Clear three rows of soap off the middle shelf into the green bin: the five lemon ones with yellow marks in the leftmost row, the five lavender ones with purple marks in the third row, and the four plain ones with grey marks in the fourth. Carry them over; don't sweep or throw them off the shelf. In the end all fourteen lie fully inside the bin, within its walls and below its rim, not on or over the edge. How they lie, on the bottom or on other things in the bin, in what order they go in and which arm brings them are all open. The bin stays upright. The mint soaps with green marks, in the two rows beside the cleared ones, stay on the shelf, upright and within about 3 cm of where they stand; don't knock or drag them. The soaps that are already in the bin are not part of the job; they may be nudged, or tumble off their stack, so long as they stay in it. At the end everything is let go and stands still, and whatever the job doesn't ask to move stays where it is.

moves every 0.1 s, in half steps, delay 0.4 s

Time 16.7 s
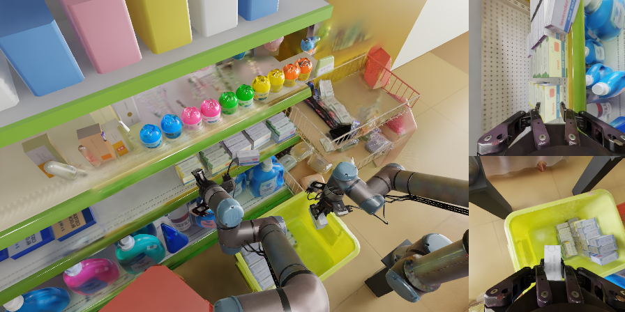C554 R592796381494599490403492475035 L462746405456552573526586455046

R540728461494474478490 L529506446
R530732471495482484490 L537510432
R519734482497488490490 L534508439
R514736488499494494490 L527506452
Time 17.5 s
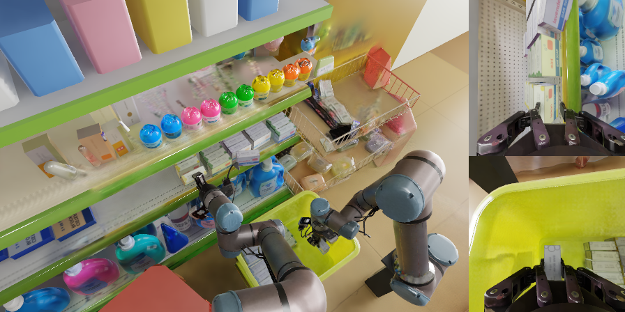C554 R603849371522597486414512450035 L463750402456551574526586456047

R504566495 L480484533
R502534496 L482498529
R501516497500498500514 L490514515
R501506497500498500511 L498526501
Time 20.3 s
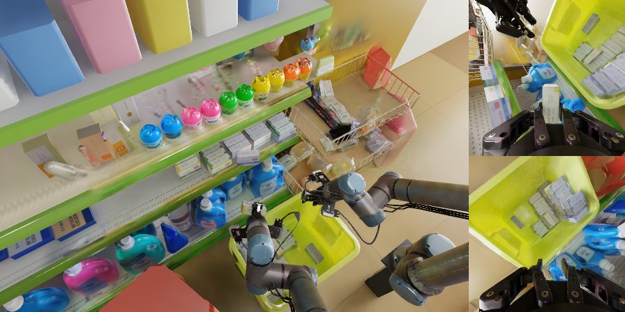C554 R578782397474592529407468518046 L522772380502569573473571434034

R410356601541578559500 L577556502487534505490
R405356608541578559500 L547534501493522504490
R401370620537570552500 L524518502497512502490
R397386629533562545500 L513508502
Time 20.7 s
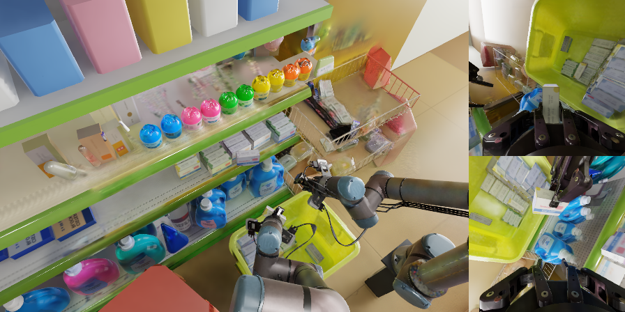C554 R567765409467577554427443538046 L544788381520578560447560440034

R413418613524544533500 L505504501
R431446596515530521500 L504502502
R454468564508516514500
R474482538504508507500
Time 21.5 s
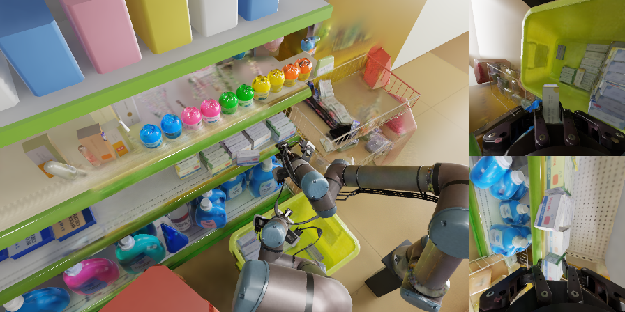C554 R546741434478550584472414544046 L551794381525581553438556445034

R504496502
hold
hold
hold
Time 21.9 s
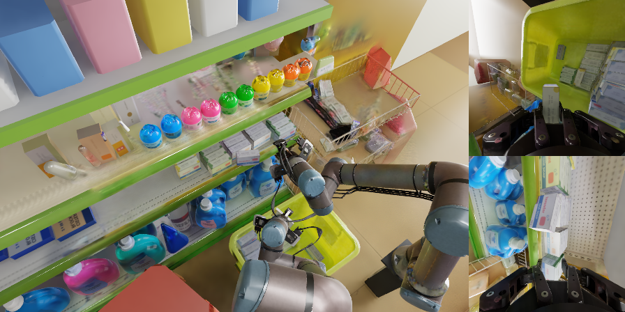C554 R545740436479549584474414543046 L551794381526581553438556445034

hold
hold
hold
hold
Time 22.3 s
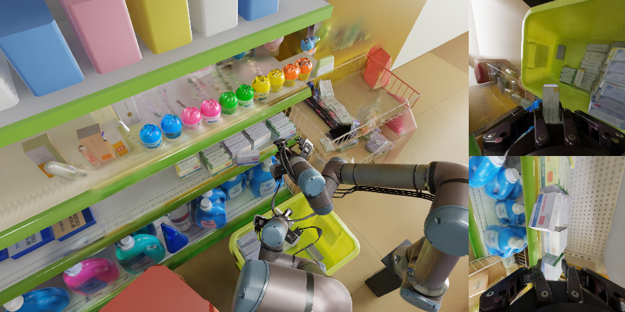C554 R545740436479549585474414543046 L551794381526581553438556445034

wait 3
R471516545501500497500 L507514500497504499490
R444532590504502495500 L513530502497508499490
R425544622503502494500 L532574503491518501490
R416554639505502493500 L547612505485528502490
R433554615504500495500 L557656506477534509490
R451554586 L564688507471536514490
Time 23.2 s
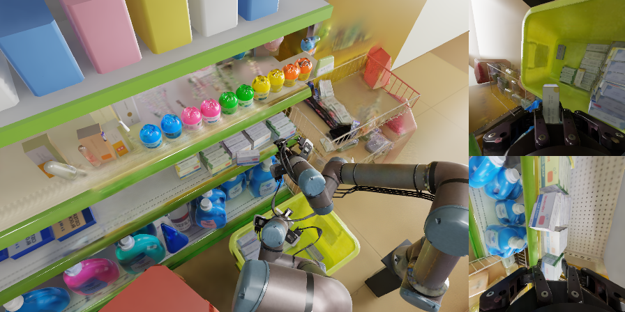C554 R545741438479549584473414543046 L551794381526581553438556445034

R474542550 L556712505464532526490
R490532522 L548728502460526535490
R508514493 L530738499455518547490
R523504473 L517742497454512557490
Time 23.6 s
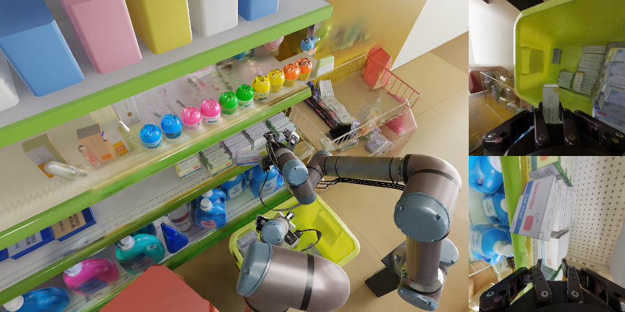C554 R536746452481548585471414542046 L556806381529584546432552448034

R536506451 L507738496457506557490
R547510438 L501734495462504554490
R541508444 L500676496475502540490
R533506453 L498620497483502526490
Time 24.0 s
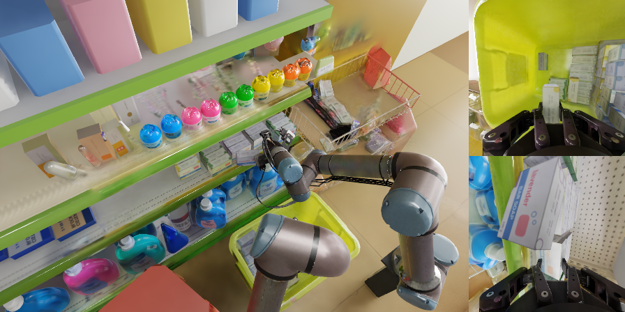C554 R534749456480547586472413541046 L562832382522593529421534449034

R516494479 L498568497490500515490
R498480501 L499536498495500507490
R486472520 L501516497498500504514
R477472532 L502508499498500501512
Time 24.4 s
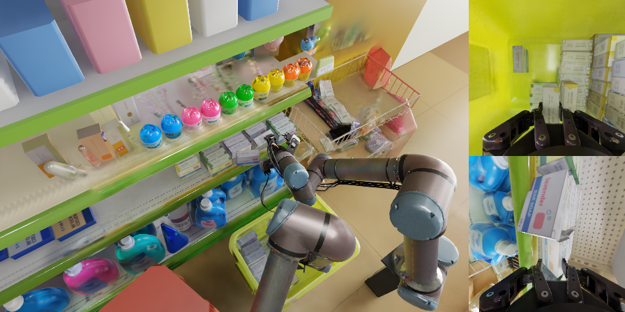C554 R538750450480547586471413541046 L562859382501599513415508448034

R477482532 L502490499502500496512
R482498529 L502472499505500493512
R492514514 L503426501513500479512
R501526502 L501384502520500467500
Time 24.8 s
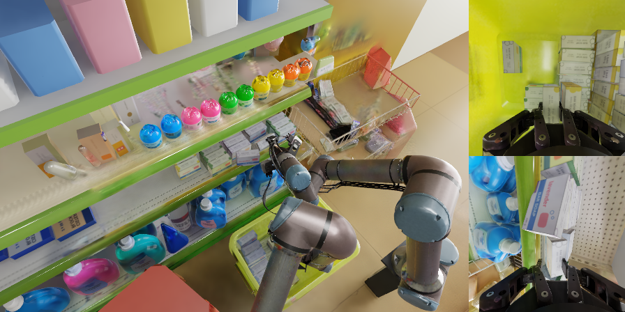C554 R539749448481548586471414542046 L562865381497599510415502448034

R506528494500502500460 L495336503529498458500
R508528491500502500460 L490302503536494451500
R507520492499502498460 L473280502541486451500
R503512494 L459270501544480452500
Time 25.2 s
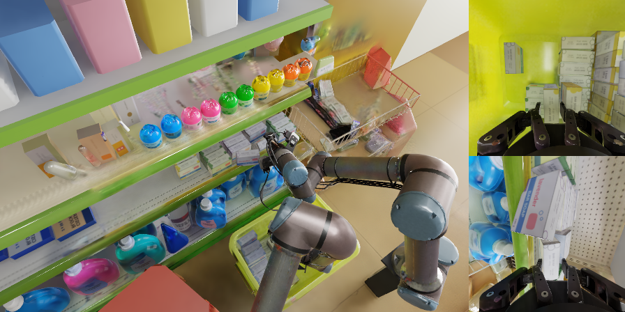C554 R537748452481548586471414541046 L562862381500599512415506448046

R505492493500500500462 L435270499544468456500
R507478489500500500465 L415272496544458461500
R525452460500500500465 L391282496541446467500
R544430433500500500466 L373292493540438472500
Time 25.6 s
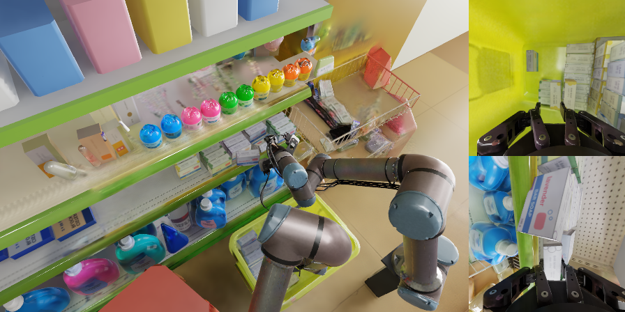C554 R538750451481548586471414542037 L561841382517595525420528448046

R570438390 L354304492536428479500
R591454357498504501490 L340314491535422484500
R605494338486520504490 L330320490534416487500
R612530326476534507490 L325324488534414487500
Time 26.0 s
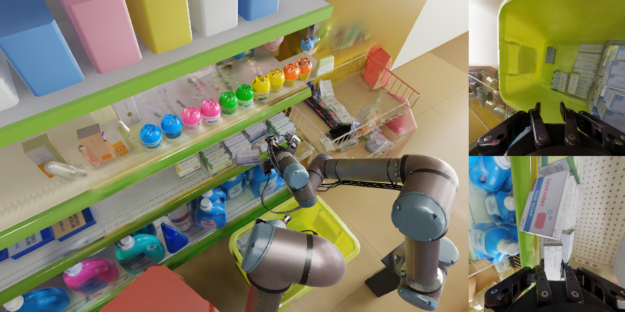C554 R539748449481548586471414542035 L552814382526585545435550443046

R608566336465552511490 L322328488534412487500
R602590346457564513490 L321328486534412487500
R598606358451572515490 L320330484532412488500
R593614365448576514490 L320330484532412488500
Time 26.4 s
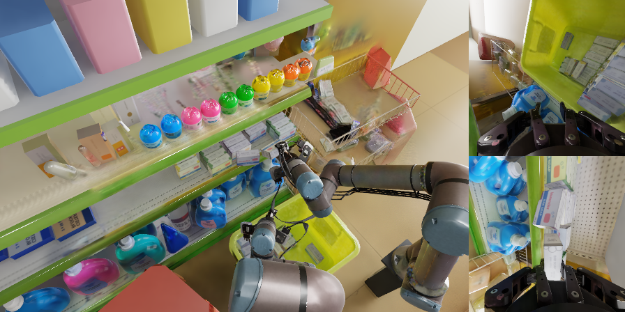C554 R548743433483550585473415544035 L534792382515576563459563434046

R590618369446580515490 L319332487534412487500
R589620370445580513490 L318332492534414487500
R584618370446582515490 L316344517532420488500
R584618370444582514490 L316356542531428489500
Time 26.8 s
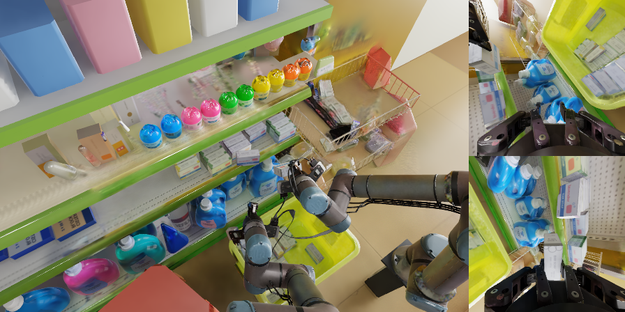C554 R560753415500564577490423564035 L512772381492567574487573433046

R578612376448578514490 L332388572526444492500
R573606383450574513490 L346418596518460494500
R560586405459560510490 L380448593511476496500
R547566426468548509490 L411470582506486499500
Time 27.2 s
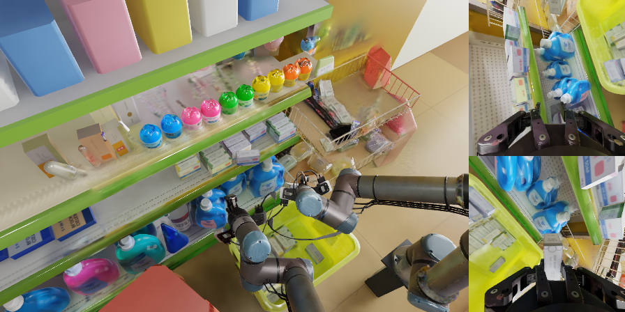C554 R571768399518580557518441578035 L491753381468557576514582444046

R530542452480532505490 L443484556503492498500
R518524471488518503490 L466492533
R508512486494510501490 L482496517
R503506494 L492496507
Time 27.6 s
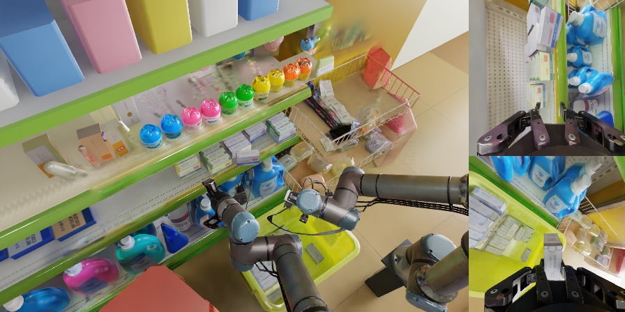C554 R580781385526591532545459579035 L472742392455552573526585454046

L497496502
hold
hold
hold
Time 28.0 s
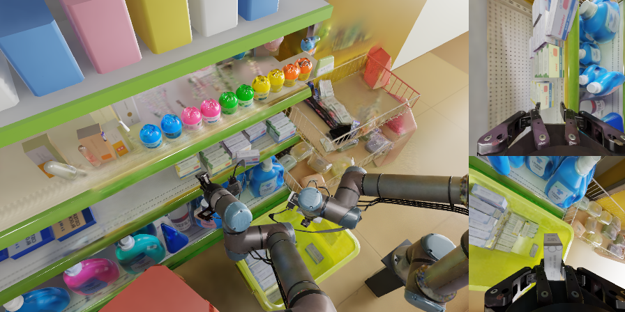C554 R582785381528593523554465577035 L467740397454552572527585456046

hold
R505512493497504499490 L473514541500504500500
R510526485494510501490 L444528583
R523566464487524501490 L427544614500506500500
R532600444479536500490 L417554629500508500500
R539642429475548501490 L431556605501506502500
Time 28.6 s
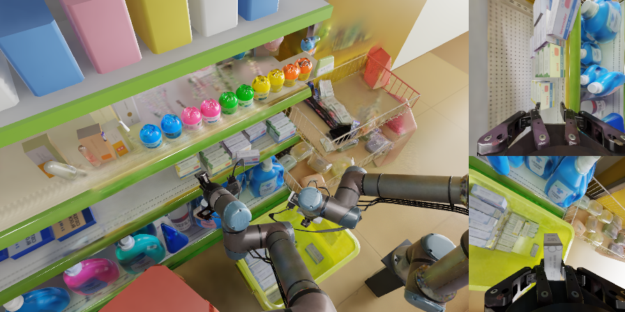C554 R582785380528593522554465576035 L467740398454552572528585456046

R547670417470554501490 L447556579
R546692416470554501490 L469544546
R545706418470554501490 L486534520
R539716429475546501490 L506516490
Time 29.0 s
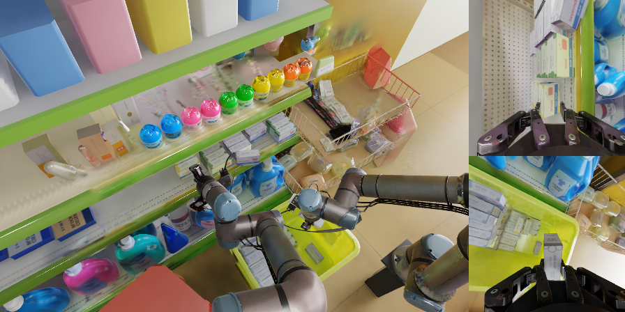C554 R585792377529594515561469573035 L459744409456552573527585455046

R534722439477540500490 L519504468
R525726455484528500490 L532506447
R519730468488520500490 L540510433
R511732480493512500490 L537508439
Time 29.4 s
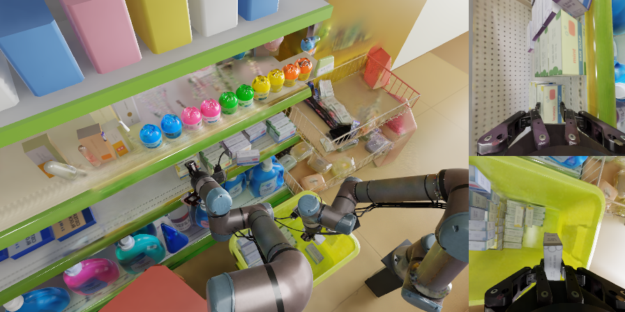C554 R590815367530595497576478561035 L455749416456551574526586456046

R508734486497506499490 L529506451
R505730493 L515494478
R502726496 L500480500
R501670497 L489474520
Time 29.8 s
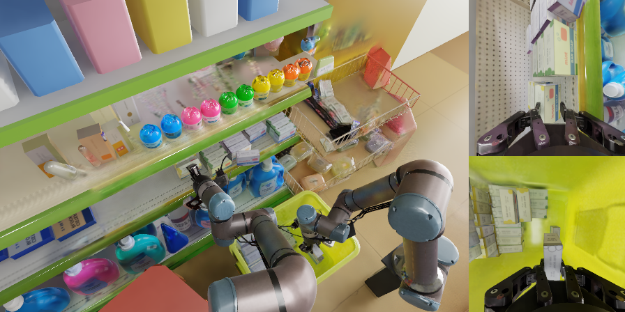C554 R593842361529595486584482552035 L457749411456551574525586456047

R501616497 L482476533
R501566497 L482486533
R500532500 L485500530
R500514500501500502514 L492516514
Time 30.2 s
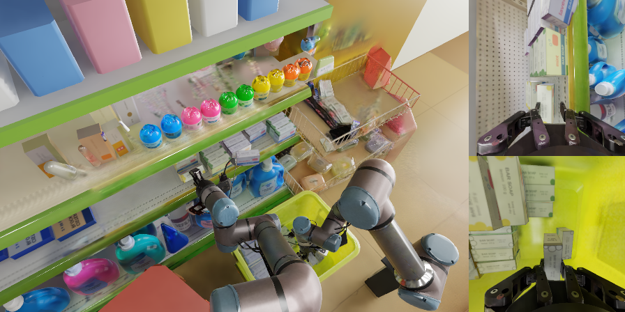C554 R594869360529594484585482550035 L460749407456551574526586455047

R498504501500500500512 L500528500
R498484501500500500512 L505530493497500499460
R498464501500500500512 L507530489500500500460
R500418500500500500512 L507522492499500498460
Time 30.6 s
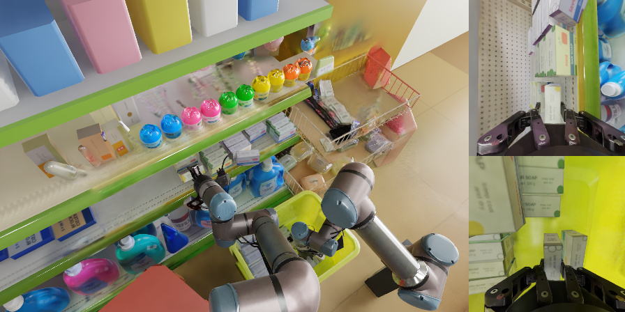C554 R594880360529594484585482550035 L458747410456551574526586456047

R500376500 L504514495
R500330500 L505496493500500500465
R500296500 L507482489498500501465
R496274509504494500500 L525458460498500501465
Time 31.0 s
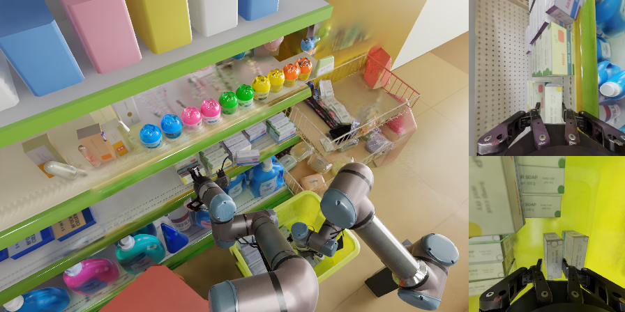C554 R594880360529594484585482550047 L458749410456551574526586455041

R495262515506488499500 L543436434
R487260529512478497500 L570440393
R481260539518470494500 L590452360
R470262556524460493500 L615480348498508501490
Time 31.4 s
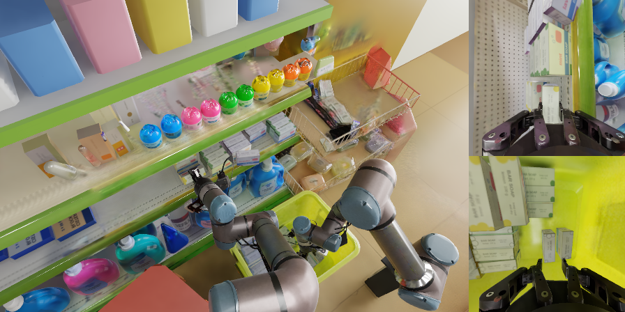C554 R593862360529594484585482550047 L458749409457552574526586455035

R462266570530452492500 L635502343495514503490
R452272588535442489500 L658538378490532506490
R445278601541434488500 L673566411483546510490
R437290615546426487500 L683592452479560512490
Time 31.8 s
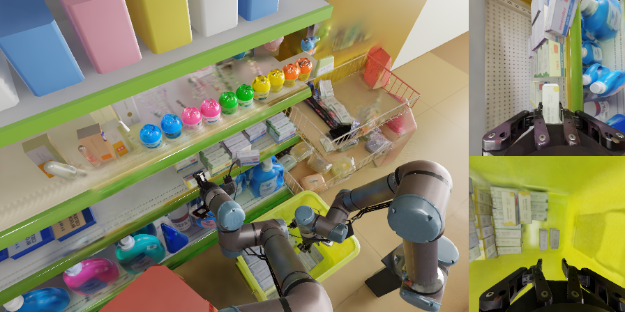C554 R591835364531595491580479556047 L466742398456552574526586455035

R432302622549420485500 L690608480476568514490
R428312627551418484500 L682610499476570514490
R425320629553416483500 L673608508476568514490
R423324630554416485500 L641592508479556512490
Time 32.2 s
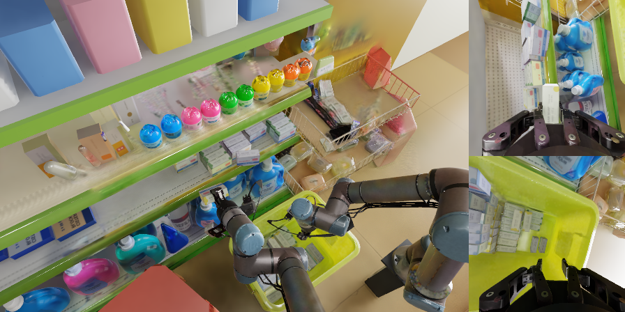C554 R585808374534593512565467569047 L484745383464554576519584449035

R422326628555416484500 L611572507484544509490
R422326628555416484500 L572548505490530506490
R424326627555416484500 L543530503493518504490
R421328631555416484500 L524516502497510502490
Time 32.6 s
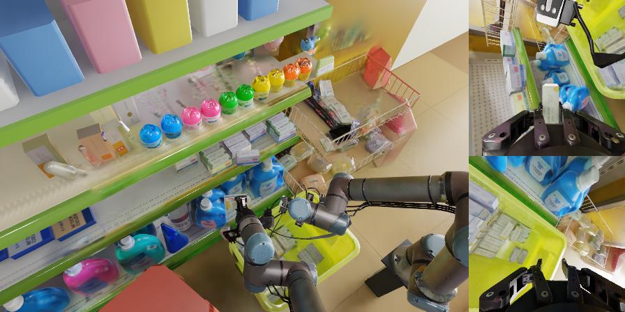C554 R576786390530585542537449578047 L506758382482560578498579439035

R421330636554416482500 L513510502
R413346650549424485500 L507506500
R407360663545432486500 L504504500
R403390667535448489500
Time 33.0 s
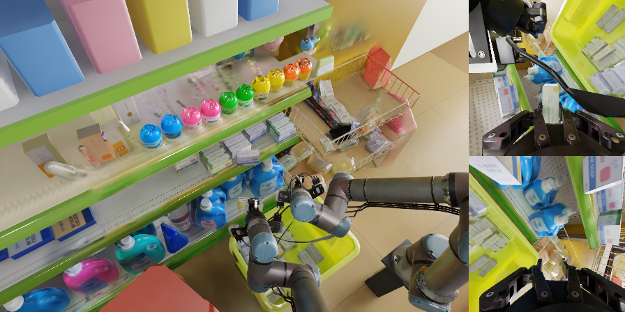C554 R566766406514571569506430571047 L516764382492564577487576436035

R403416667527462491500
R421446638518476494500
R437466611511486496500
R462480573506494499500
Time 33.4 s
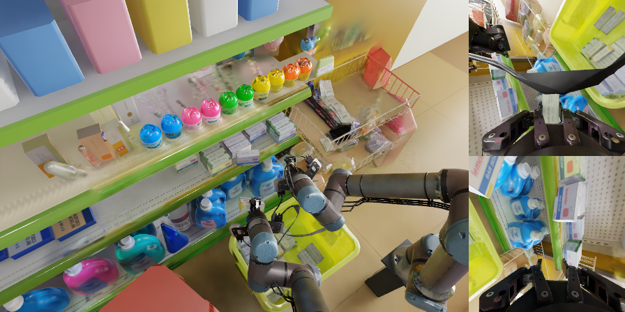C554 R554749424493556583481418554047 L517765382493564576485575436035

R478488543
R491492524
R497494511
R500494504
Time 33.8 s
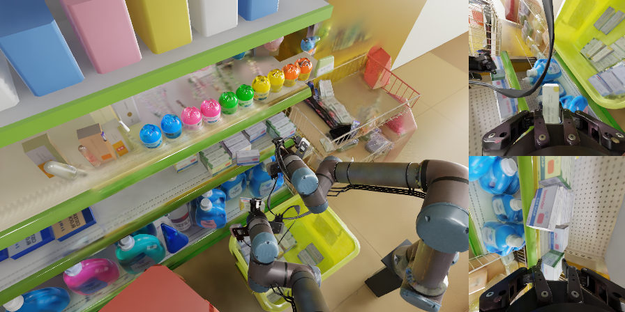C554 R544741441483548586472414543047 L517765382493564576485575436035

R503494501
R503494501
R504494500
R503494498
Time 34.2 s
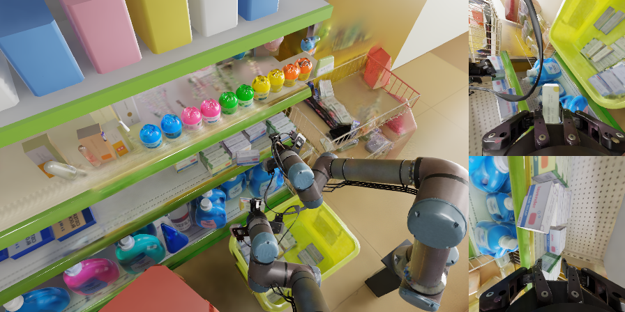C554 R541741445483548586472414542047 L517765382493564576485575436035

R502496499
hold
hold
hold
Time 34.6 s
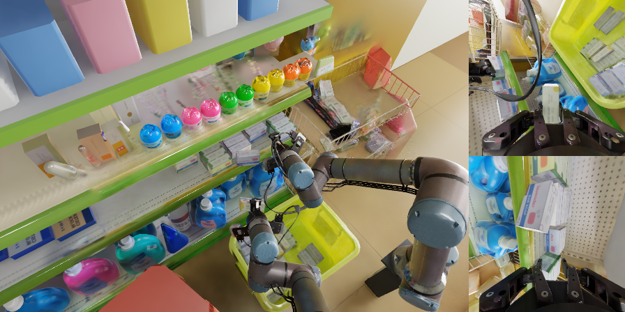C554 R541740445483548586472414542047 L517765382493564576485575436035

hold
R471518542 L513512502498506501490
R442532584500498500500 L525522504496510500490
R425546613 L563556510490526503490
R415556628500496500500 L596588514486540504490
R431556605 L630620517482556506490
R448556578 L654642519478568506490
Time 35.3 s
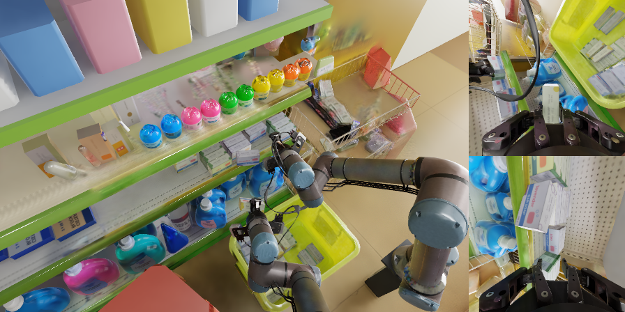C554 R541740446483548586472414542047 L517765382493564576485575436035

R471544545 L672656521476574507490
R486532520 L679664521474578508490
R507514492 L679670518473578509490
R521504469 L677676518471576510490
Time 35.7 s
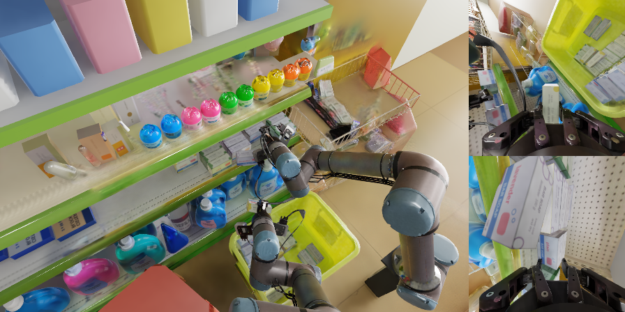C554 R532746460482548586471414542047 L527775384503568573474571435035

R534508450 L667686517468572516490
R545510437 L656696514465566520490
R539510443 L631710510461556529490
R531506454 L610722506457546537490
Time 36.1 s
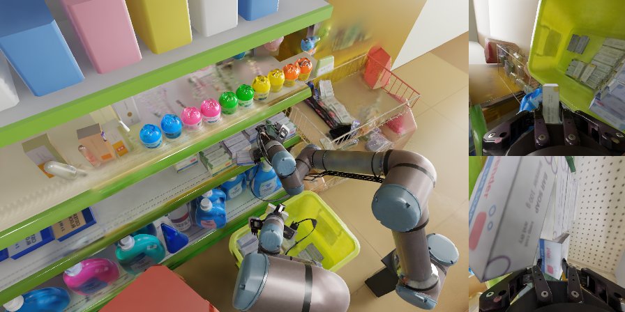C554 R530749463481547586472413541047 L548794387522576561452563439035

R513494479 L575734503452532549490
R497480499 L546742499451520559490
R485474518 L523744496454512561490
R478472529 L509742495460508558490
